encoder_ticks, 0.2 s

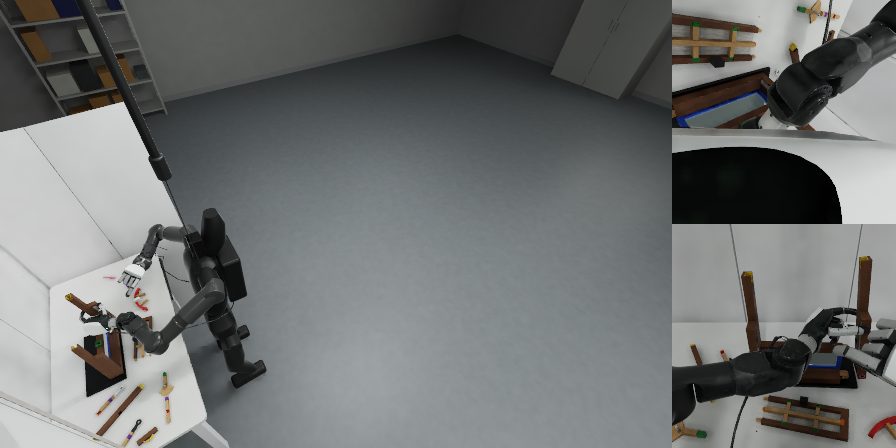R joints -36 -58 54 -32 -63 8 -25, 366 -66 292, 47 66 -58, -19 72 67, 40, tips -61 122 175, -55 185 167, -41 122 106, -58 127 97, -85 124 93. L joints -63 15 -76 16 -68 2 39, 550 -138 227, 0 -100 -1, 100 0 -5, 60, tips -4 112 189, -5 193 182, 5 124 115, 24 130 113, 45 130 116. Camera -29 1224 1692, -37 -59 -72, -84 53 0
1636,1383,2659,1683,1336,2140,1767,40,-61,122,175,-55,185,167,-41,122,106,-58,127,97,-85,124,93,1330,2220,1188,2233,1269,2069,2487,60,-4,112,189,-5,193,182,5,124,115,24,130,113,45,130,116

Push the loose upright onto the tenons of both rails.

1687,1391,2626,1705,1408,2151,1722,49,-61,122,174,-55,185,167,-41,122,106,-58,127,97,-85,124,93,1318,2193,1148,2305,1316,2066,2440,35,-4,112,189,-5,192,182,5,124,115,24,130,113,45,130,116
